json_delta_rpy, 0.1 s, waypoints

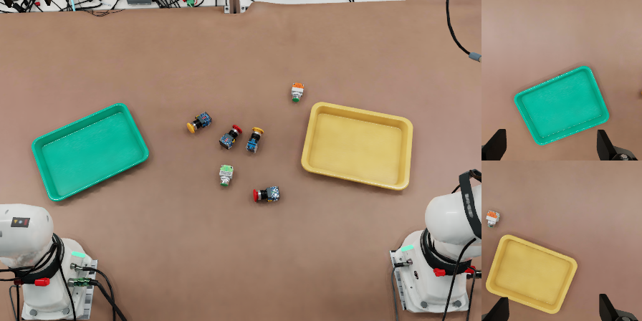R 522 -483 503, -3 -1 -100, 14 -99 0, 89. L 512 484 480, -5 3 -100, 6 -100 -3, 88. Camera -242 -20 1168, 43 1 -90, -2 -100 -2

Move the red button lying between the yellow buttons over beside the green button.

{"right": {"position": {"x": -9.7, "y": 20.2, "z": -10.0}}}
